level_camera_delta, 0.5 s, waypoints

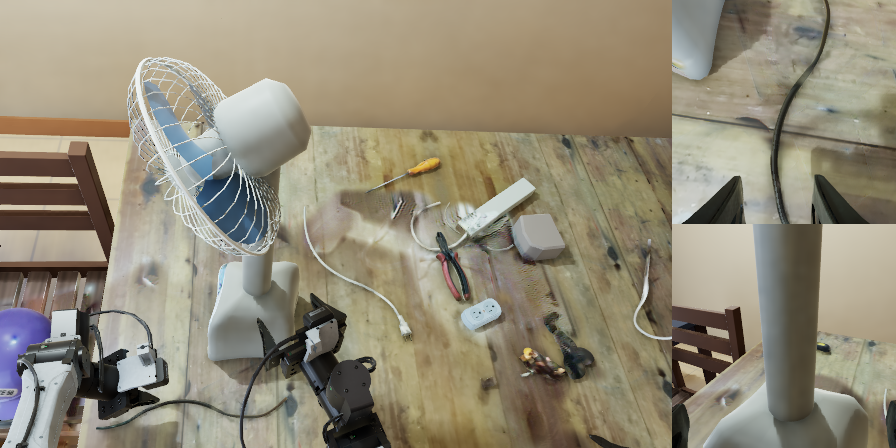R 37 866 418, -52 1 85, 85 1 52, 97. L -193 1043 339, 61 77 16, 25 0 -97, 34. Camera 1152, 11 81 57, 99 -13 0

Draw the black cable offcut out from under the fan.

done
